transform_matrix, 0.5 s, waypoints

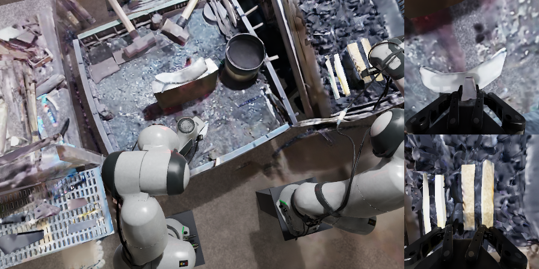R 463 -756 284, 13 -6 -99, -1 -100 6, 52. L 414 104 28, -1 1 -100, -22 -98 -1, 40. Camera 198 92 1304, 18 -5 -98, -25 -97 0
right matrix: 0.991 -0.010 0.133 0.463 -0.003 -0.998 -0.057 -0.756 0.133 0.056 -0.990 0.284; gripper: 0.052
left matrix: 0.975 -0.222 -0.006 0.414 -0.222 -0.975 0.007 0.104 -0.008 -0.006 -1.000 0.028; gripper: 0.040

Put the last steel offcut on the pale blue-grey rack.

right matrix: 0.991 -0.009 0.133 0.463 -0.002 -0.998 -0.057 -0.757 0.133 0.056 -0.990 0.283
left matrix: 0.973 -0.231 -0.006 0.414 -0.231 -0.973 0.007 0.102 -0.008 -0.005 -1.000 0.030; gripper: 0.000
